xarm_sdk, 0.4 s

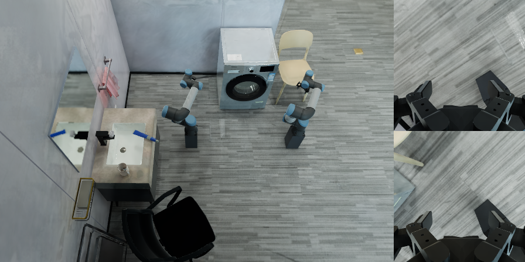R 331 -607 600, -2 1 -100, -68 -73 1, 85. L 332 630 616, 1 2 -100, -57 -82 -3, 85. Camera -1782 527 3286, 51 0 -86, 1 -100 0
right.set_servo_cartesian([331.0, -607.1, 599.6, 179.6, 1.2, -42.9])
right.set_gripper_position(849)
left.set_servo_cartesian([332.3, 629.6, 615.6, -178.4, 0.2, -34.5])
left.set_gripper_position(849)

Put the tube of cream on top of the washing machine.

right.set_servo_cartesian([331.0, -607.1, 599.5, 179.6, 1.2, -42.9])
left.set_servo_cartesian([326.0, 715.0, 670.3, -175.5, 2.1, -3.1])
